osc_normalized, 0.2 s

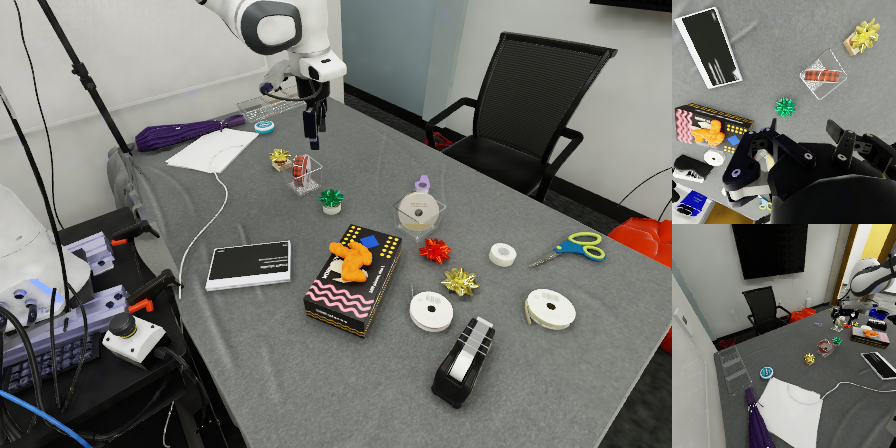R 647 -74 203, 0 0 -100, 71 71 0, 88. Camera 258 -721 611, 40 61 -68, 81 -59 -5

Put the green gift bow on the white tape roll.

done
